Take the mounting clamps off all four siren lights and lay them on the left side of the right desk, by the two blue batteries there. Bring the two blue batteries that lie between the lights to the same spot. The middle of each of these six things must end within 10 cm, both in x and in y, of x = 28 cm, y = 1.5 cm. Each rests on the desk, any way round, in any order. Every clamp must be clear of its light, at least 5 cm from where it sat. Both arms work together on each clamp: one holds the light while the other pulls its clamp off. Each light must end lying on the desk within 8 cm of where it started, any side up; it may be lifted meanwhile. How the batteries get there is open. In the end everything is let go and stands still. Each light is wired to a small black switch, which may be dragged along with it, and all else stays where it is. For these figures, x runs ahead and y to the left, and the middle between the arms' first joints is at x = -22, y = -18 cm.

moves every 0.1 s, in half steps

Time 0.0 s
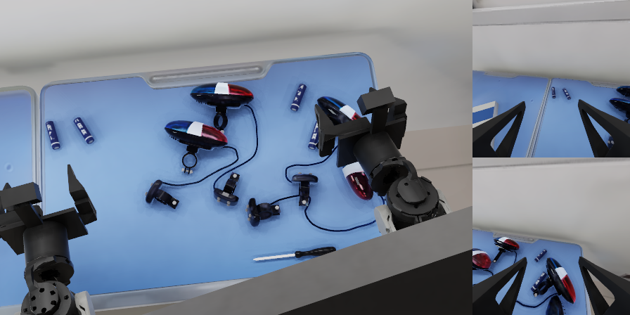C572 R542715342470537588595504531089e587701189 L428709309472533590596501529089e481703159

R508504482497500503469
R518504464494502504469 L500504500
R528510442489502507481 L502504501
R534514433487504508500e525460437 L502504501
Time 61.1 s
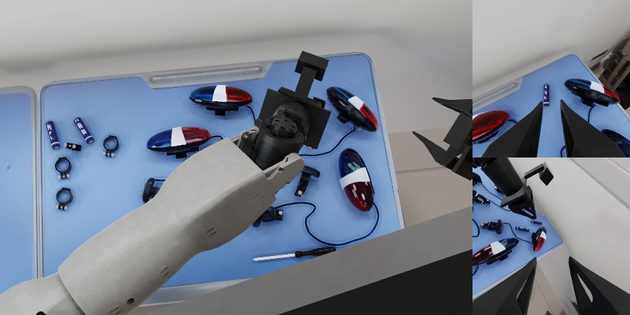C572 R572710333438547564548458577055e638680195 L529729349528571564593498462029e431695243

L496496505
L496496505
L499496504
hold
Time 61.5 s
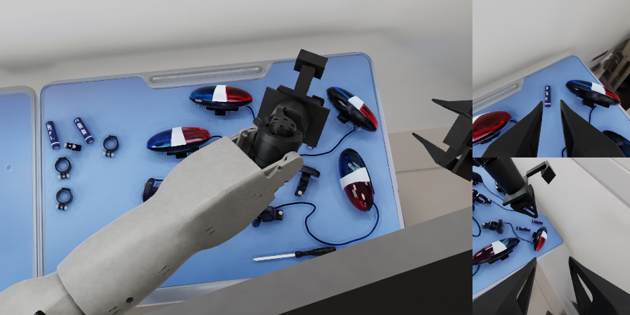C572 R572711333438547563547458577055e638680195 L528728349527571565593498463029e431695244

hold
hold
L499516510503498499500
L496530520
L498548525500496500500
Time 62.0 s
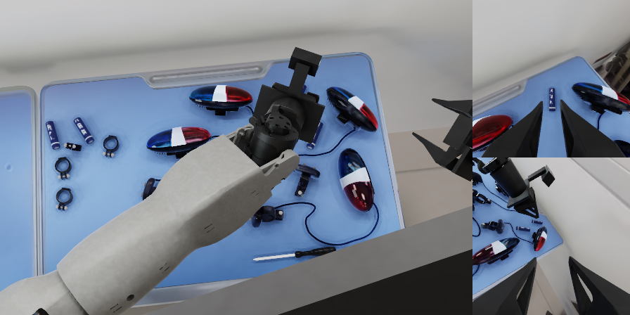C572 R572710333438547563547458577055e638680195 L526732352526570567594499465029e431695244

L506558525500494500500
L515546518
L518536508
L510520501498502499471
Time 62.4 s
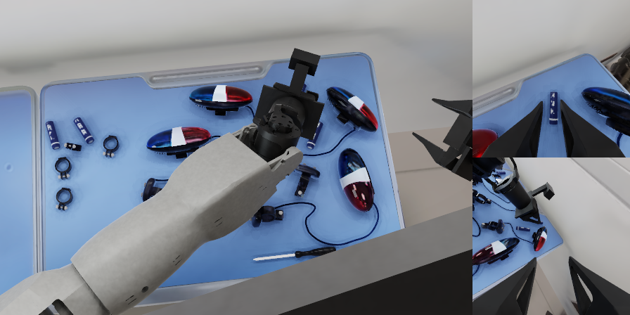C572 R572710333438547563547458577055e638680195 L528739356524569568594499467023e435695245

L504510499500502500471
L505502497500502500484
L503500499500502500488
L503500497500500500488
L503500497500500500488
L503490499
L503478499
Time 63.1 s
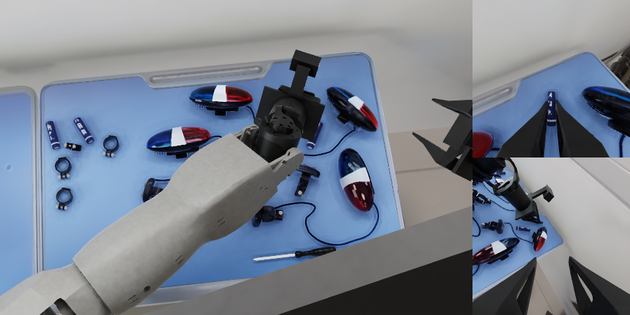C572 R572710333438547563547458577055e638680195 L528740356525570568594499467013e435695246

L503456499
L500436500
L499442504
L499456502
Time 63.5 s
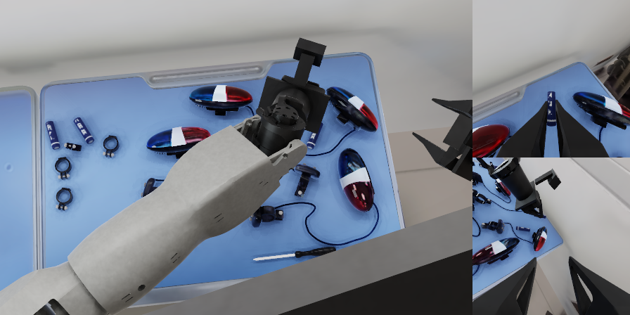C572 R572710333438547563547458577055e638680195 L529729356525569568594499467013e434695246

L501482498
L499494497
hold
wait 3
L484488492
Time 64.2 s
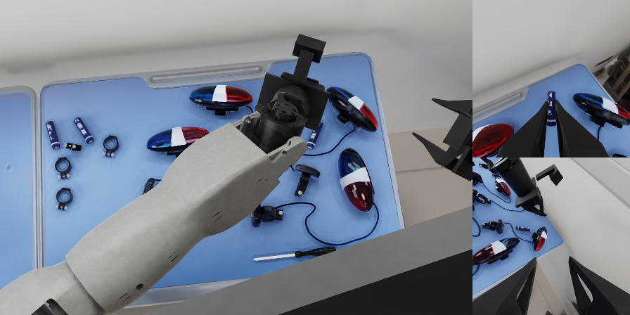C572 R572710333438547563547458577055e638680195 L528728356525569568594499467013e433694246

L471474486
L444458473498496499490
L422448468498494499490
L421456466500494500490
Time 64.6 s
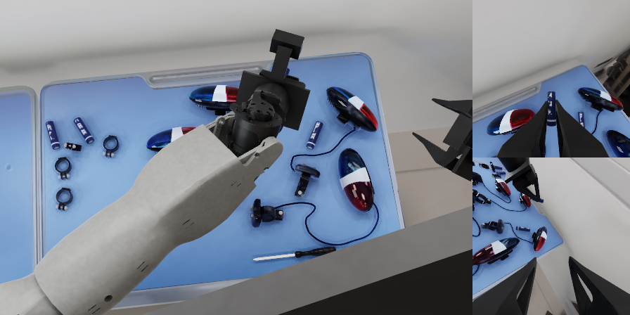C572 R572710333438547563547458577055e638680195 L517717352523569569595498469013e425693242

L428474464
L442482466497498501490e444480473
L439484467497496501490e441476474
L434482470
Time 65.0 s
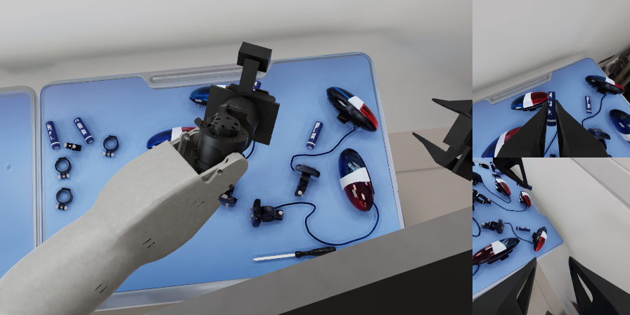C572 R572710333438547563547458577055e638680195 L506715344522571567595498470013e415689235

L435482474500496500490
L431490473
L430498469500496500490
L435504466497496501490
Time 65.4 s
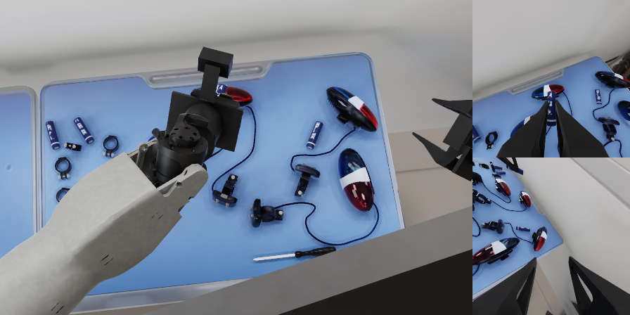C572 R572710333438547563547458577055e638680195 L492711340520570569596499473013e404684228

L433514466e447466457
L435516466498496499490e445464457
L436514471
L432522471499494502490
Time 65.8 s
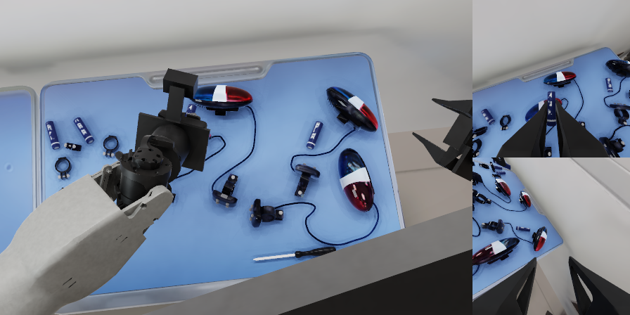C572 R572710333438547563547458577055e638680195 L481714334518571568597499475013e395679220

L434528470
L443532469
L440538470498496499490
L440542472
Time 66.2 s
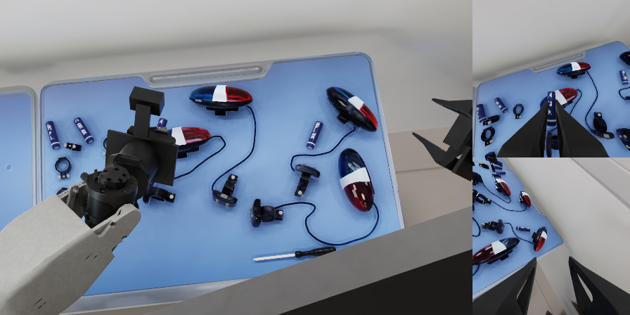C572 R572710333438547563547458577055e638680195 L470719330517571569597499477013e389673211

L444544471498496499490
L442548471497494501490
L444552473497494501490
L452550474
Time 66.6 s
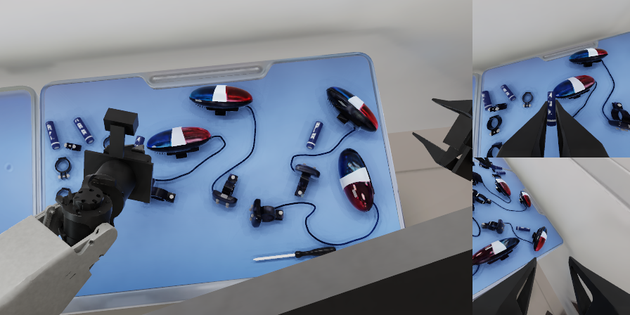C572 R572710333438547563547458577055e638680195 L460727325515571569598498480013e385670204

L454556474497496501490
L455562477e500502466
L470550484e504506474
L488544486
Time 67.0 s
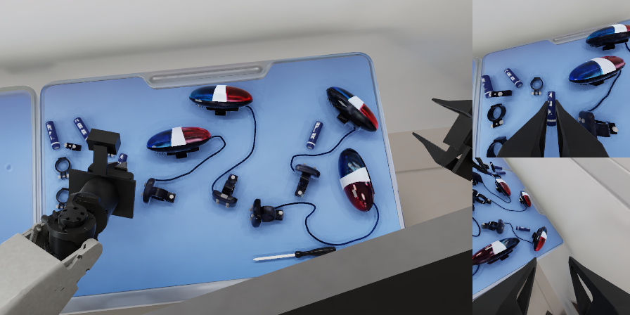C572 R572710333438547563547458577055e638680195 L452738321513572568598499482013e384669199

L497532495
L502518501501498498514
L502508501501498498512
L504502501501500498511
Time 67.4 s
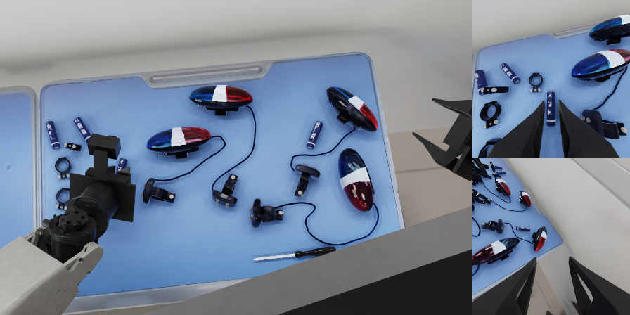C572 R572710333438547563547458577055e638680195 L452740321513572568598499482024e385669198

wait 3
L502488494
L499476489
L513462487499504502500
L525454489499506502500
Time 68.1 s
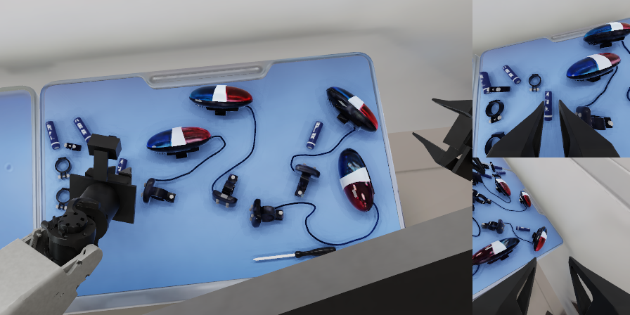C572 R572710333438547563547458577055e638680195 L454736319514572568598499481024e384669198

L551462500497508501506
L566470511498508499506
L566476517501508498500
L570476517501508498500
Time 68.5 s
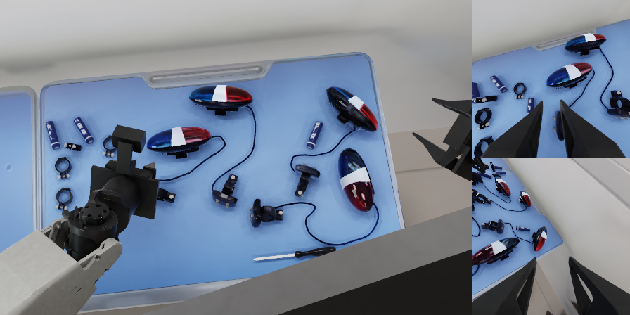C572 R572710333438547563547458577055e638680195 L464731320517573566597498476030e387672202

L571482515499508502500e535542528
L565482515500508500500e536538526
L573482515501508498500
L575486510498508499500
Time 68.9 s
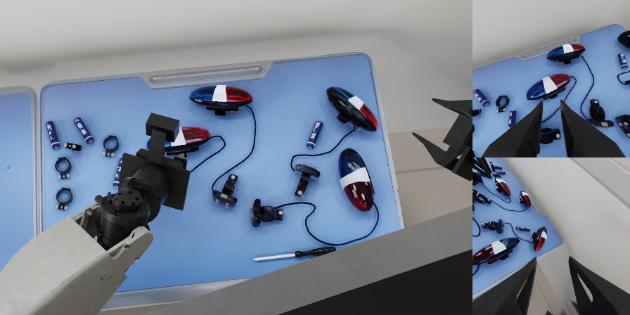C572 R572710333438547563547458577055e638680195 L476728323520574565596499472030e393679208

L566490509498508499500
L570486517499508497500
L572484519500508500500
L563486519
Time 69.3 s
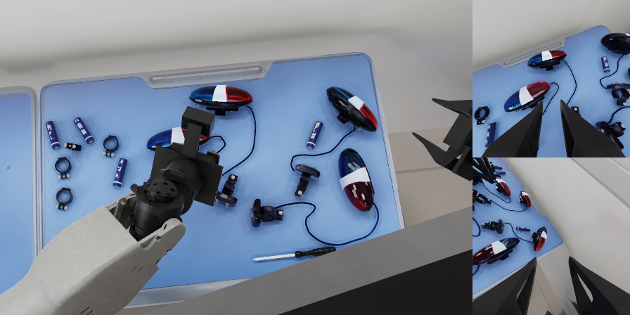C572 R572710333438547563547458577055e638680195 L490726325523574563594498467030e399684214

L571488515500508500500e529516552
L571492515497508501500e530512556
L561488518499508502500
L561484524502506501500
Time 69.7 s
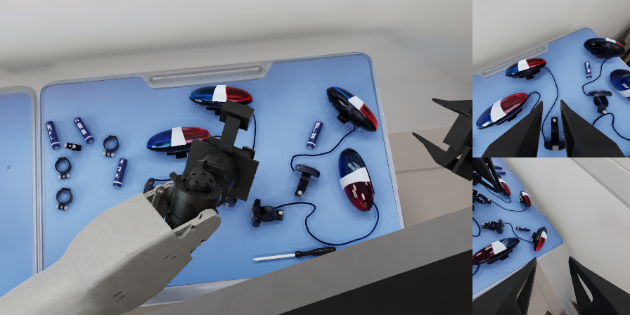C572 R572710333438547563547458577055e638680195 L502725327526575560593497463030e406688223

L572490519500508500500
L566496515498506499500
L571494515498508499500e534504555
L571496515500508500500e533500561
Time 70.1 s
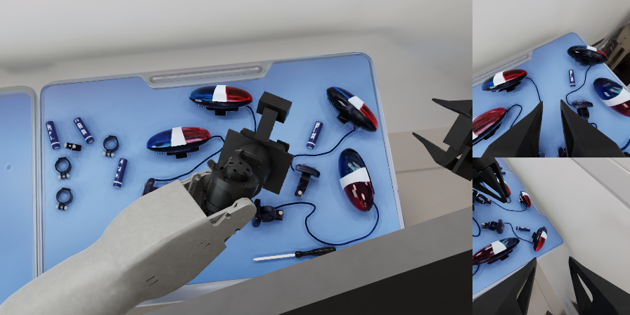C572 R572710333438547563547458577055e638680195 L516725328530576557591496458030e414691231

L561492520502506501500
L551490525502504501500
L550498514
L542500512500504500500e518492542
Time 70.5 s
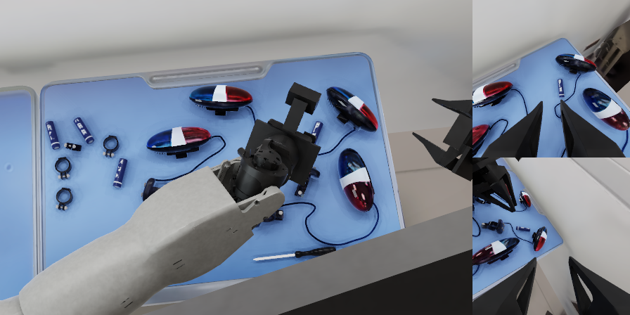C572 R572710333438547563547458577055e638680195 L526725331531576557590496456030e420691238

L534502507e508486540
L523496514502504501500
L510490520
L509500511
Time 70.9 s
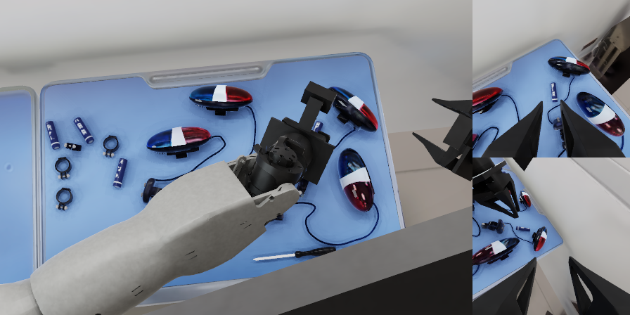C572 R572710333438547563547458577055e638680195 L530725332532576556589496454030e421690244

L511506506e498486525
L513508504500502500500e499484529
L509504511
L505500518
